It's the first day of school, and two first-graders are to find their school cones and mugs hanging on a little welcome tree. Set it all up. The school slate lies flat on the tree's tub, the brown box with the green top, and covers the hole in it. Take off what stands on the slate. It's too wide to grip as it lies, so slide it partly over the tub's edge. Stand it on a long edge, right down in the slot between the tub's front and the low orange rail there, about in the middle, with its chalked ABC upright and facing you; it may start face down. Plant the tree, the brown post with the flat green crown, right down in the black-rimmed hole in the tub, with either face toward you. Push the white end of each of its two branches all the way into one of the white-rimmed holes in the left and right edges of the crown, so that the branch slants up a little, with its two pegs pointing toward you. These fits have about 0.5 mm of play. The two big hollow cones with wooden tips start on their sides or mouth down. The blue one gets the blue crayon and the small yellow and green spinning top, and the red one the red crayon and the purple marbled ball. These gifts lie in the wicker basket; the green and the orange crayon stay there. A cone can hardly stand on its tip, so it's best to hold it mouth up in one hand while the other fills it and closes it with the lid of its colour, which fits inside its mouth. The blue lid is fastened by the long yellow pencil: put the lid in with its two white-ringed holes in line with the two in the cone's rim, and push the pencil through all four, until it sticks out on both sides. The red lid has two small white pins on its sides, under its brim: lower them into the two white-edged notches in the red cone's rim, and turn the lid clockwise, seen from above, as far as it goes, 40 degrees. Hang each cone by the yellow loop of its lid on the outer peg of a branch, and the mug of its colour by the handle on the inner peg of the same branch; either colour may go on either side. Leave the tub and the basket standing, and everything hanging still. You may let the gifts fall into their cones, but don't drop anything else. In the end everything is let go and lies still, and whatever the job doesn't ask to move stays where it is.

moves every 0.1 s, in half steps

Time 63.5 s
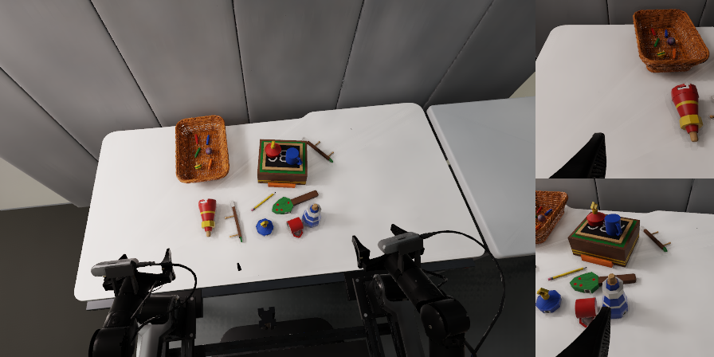C562 R559679307473545585596504528100 L422681297490551585599498513100

R495502520495496492466
R489506537491490481466
R485510565484480475481
R484510585482472473500
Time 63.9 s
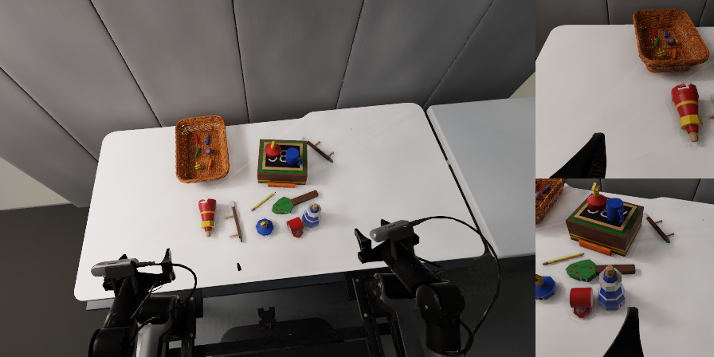C562 R557682313473556579594498534067 L422681297490551585599498513100

R481508597480464476500
R476506601479460482500
R466502602483454489500
R460502601484450495500
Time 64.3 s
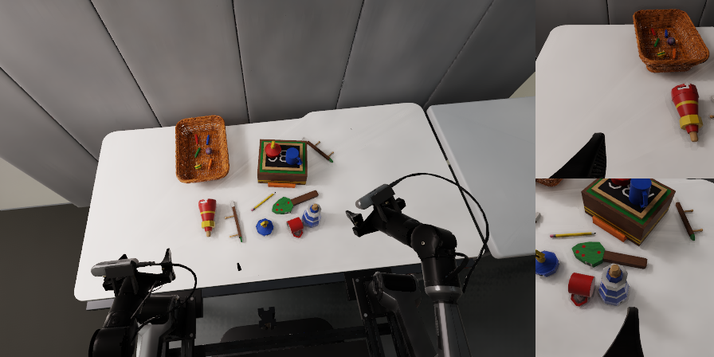C562 R554684326465569563585495553067 L422681297490551585599498513100

R450506607488448497500
R440510612488446499500
R429520621492446501500
R424530627494446502500
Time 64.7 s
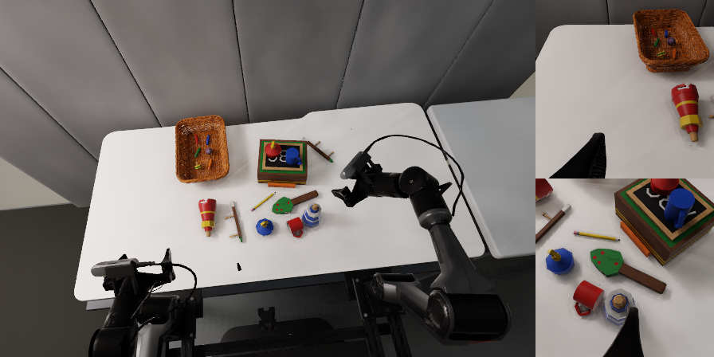C562 R544688346447575540562502578067 L422681297490551585599498513100

R422544629498450504500
R422548629502452504500
R425560625506456506500
R427568623508460507500
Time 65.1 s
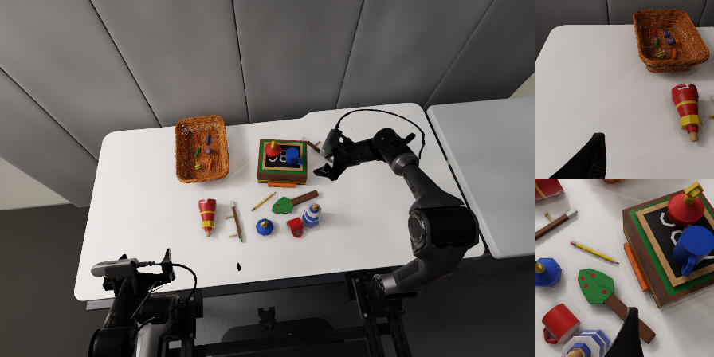C562 R533698368438575524540503592067 L422681296490551585599498513100

R435576614511464509500
R442578606513468509500
R456564581511474509500
R465550560510480507500
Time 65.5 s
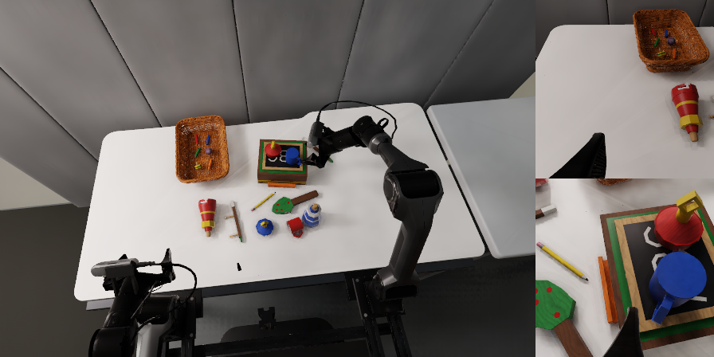C562 R525711383432571518525500597067 L422681297490551585599498513100

R478524530506488504500
R485506511504494504500
R490496499
R492494499
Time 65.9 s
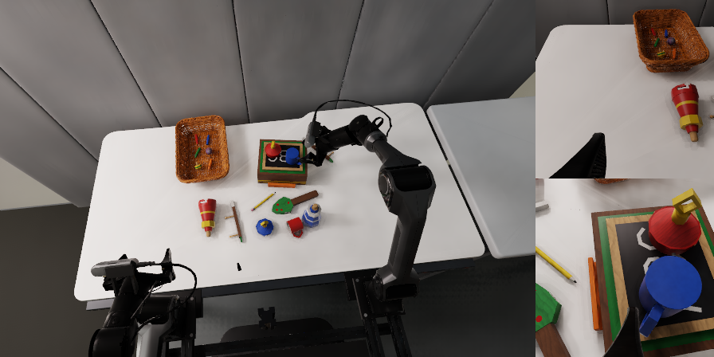C562 R524714387431570517521497598067 L422681297490551585599498513100

R494496500
R494496500
R496496498
R496498498
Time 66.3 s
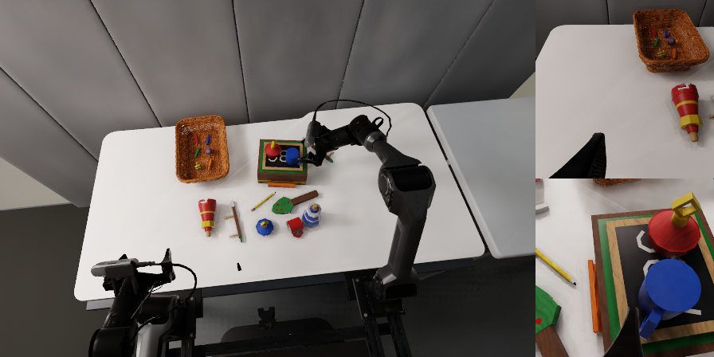C562 R523714387430570517521497598067 L422681296490551585599498513100

hold
hold
hold
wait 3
R492508501
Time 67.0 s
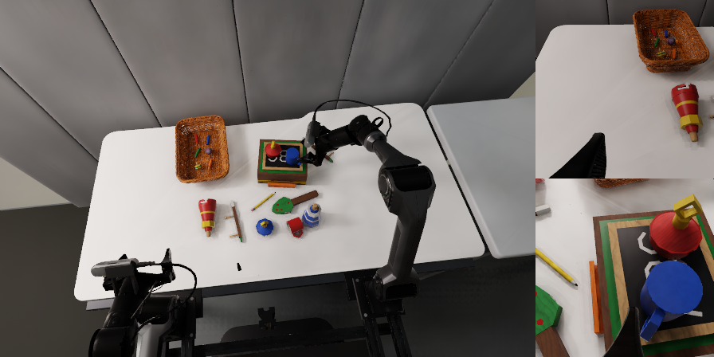C562 R523714387430569517521497598067 L422681296490551585599498513100

R484514501
R474524504498500500500
R469530508
R471532514
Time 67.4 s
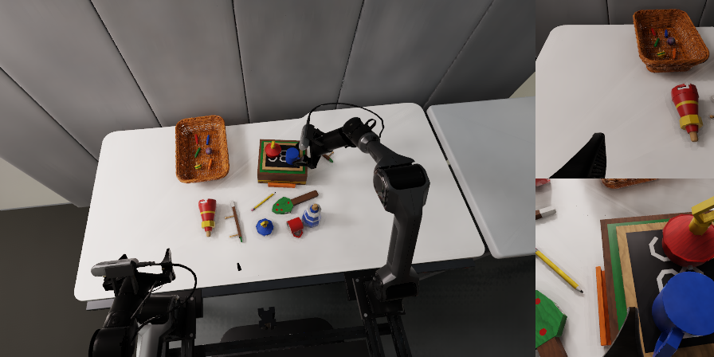C562 R518718386429569514519500598067 L422681296490551585599498513100

R473530516
R481522517502506500500
R487516515502506500500
R495508514
